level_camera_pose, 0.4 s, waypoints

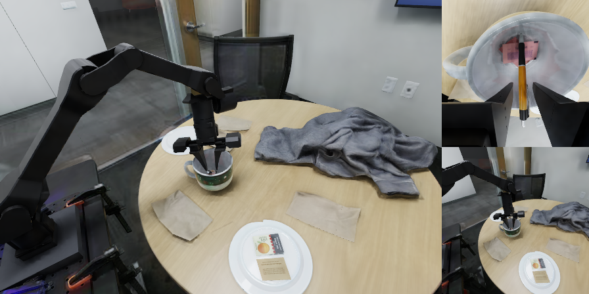R -63 447 462, 5 94 -34, 100 -8 -6, 27. Camera 531, -5 63 77, 100 8 0
R484612365505594466600492494027

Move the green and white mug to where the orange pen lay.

R484603366512596475588478458027
